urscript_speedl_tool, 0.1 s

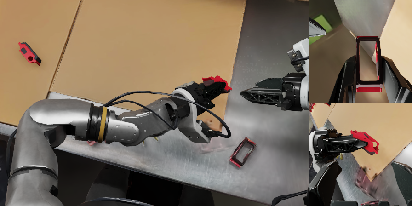R 192 592 168, -76 61 23, 64 63 45, 68. L 128 640 190, 75 43 50, -58 80 18, 27. Camera 721, 0 97 23, 100 0 0

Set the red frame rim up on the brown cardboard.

speedl(in_tool([-0.029, -0.003, -0.006, 0.05, -0.32, -0.59]), a=5) # right
rq_move(99) # right
speedl(in_tool([0.001, 0.030, -0.011, -0.22, 0.14, -0.66]), a=5) # left
rq_move(209) # left
